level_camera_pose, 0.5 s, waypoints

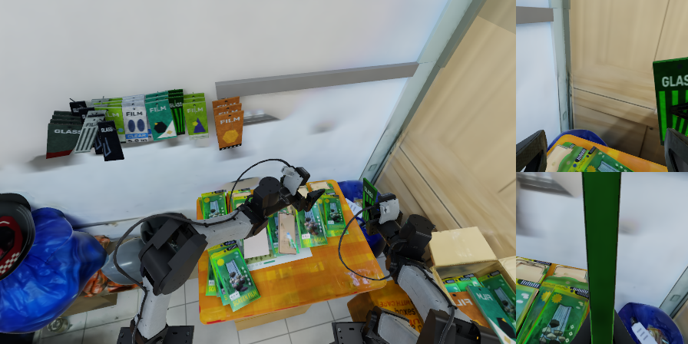R 375 687 435, -20 23 95, 95 -18 25, 8. L 184 627 473, 85 3 52, 52 -9 -85, 79. Camera 869, 2 77 63, 100 -2 0
R594672359480523595595482525008 L546657368585503552552491415079

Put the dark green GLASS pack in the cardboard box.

R620673331533538586585449490002 L545656368585502552552491415079
